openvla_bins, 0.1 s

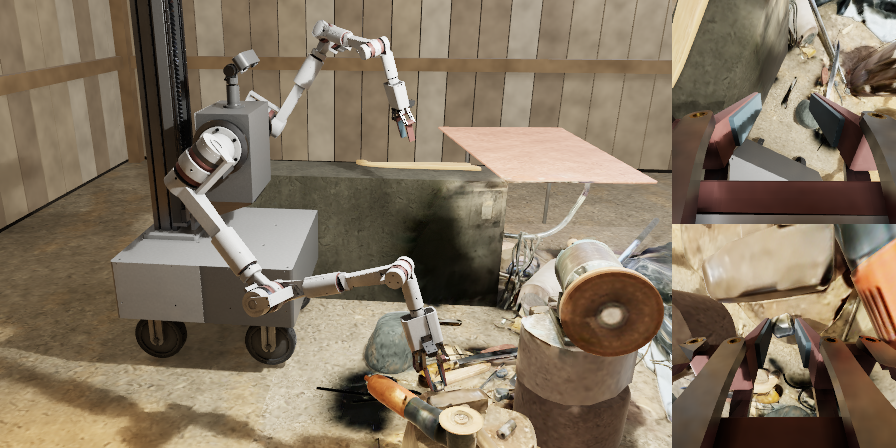R 254 397 1486, 29 93 21, -95 31 -8, 27. L 241 -295 1996, 29 86 42, 34 32 -88, 55. Camera 1114, 0 -94 -34

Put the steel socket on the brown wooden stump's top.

127 132 130 128 128 128 0 128 128 128 128 128 128 181
